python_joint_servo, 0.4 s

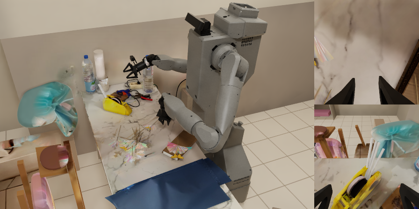R joints 29 -23 -25 134 -33 -42 0, 450 -411 275, 93 -2 -37, -1 -100 0, 89. L joints 39 38 -78 -121 -36 38 85, 305 -4 86, -9 -11 -99, -77 64 0, 31. Camera 896 1432 1300, -29 -77 -56, -94 35 0
right.servo_j([0.505, -0.407, -0.442, 2.331, -0.575, -0.731, 0.004])
right.gripper.move(0.089)
left.servo_j([0.680, 0.664, -1.360, -2.104, -0.620, 0.665, 1.485])
left.gripper.move(0.031)

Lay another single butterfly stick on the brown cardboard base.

left.servo_j([0.778, 0.342, -1.473, -1.803, -0.608, 0.517, 1.473])
left.gripper.move(0.032)
